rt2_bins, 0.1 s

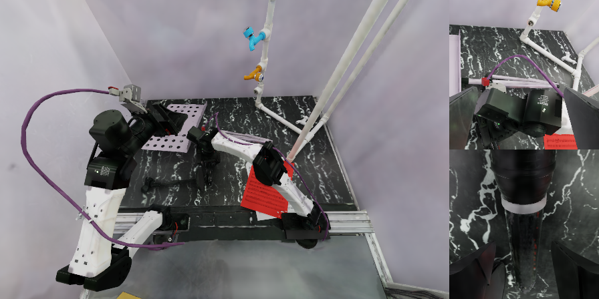R 279 127 40, 22 12 -97, 11 -99 -10, 58. L 262 202 420, 91 -41 -11, -33 -85 41, 86. Camera -121 27 853, 51 2 -86, 0 -100 -2

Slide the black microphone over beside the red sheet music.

0 128 128 128 128 128 128 95 128 128 128 128 128 128 0
